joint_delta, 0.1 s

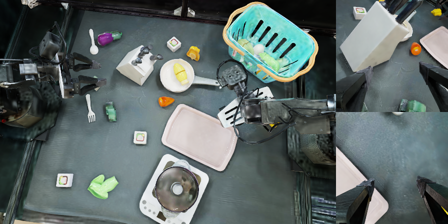R joints -1 -6 42 -25 51 69, 72 -185 66, 33 7 -94, 56 -82 13, 56. L joints 25 -44 82 6 -16 -25, 108 223 125, 35 -85 -40, -81 -49 33, 62. Camera -139 -1 699, 26 2 -96, 12 -99 1

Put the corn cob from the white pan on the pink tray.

R452546400475492489499
